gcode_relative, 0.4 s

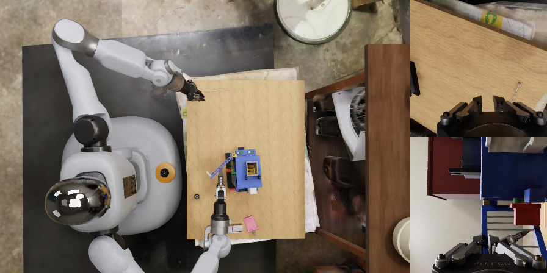R 432 3 267, 13 99 0, 0 0 -100, 10. L 401 308 96, 53 -30 -79, -11 90 -42, 19. Camera 343 132 1992, 2 1 -100, 99 -12 2

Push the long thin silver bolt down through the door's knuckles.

T1 G91 G1 X0.0 Y0.0 Z0.0 A0.0 B0.0 C0.0 S0.0
T2 G91 G1 X-0.5 Y21.6 Z-18.9 A14.0 B1.0 C-3.8 S19.0
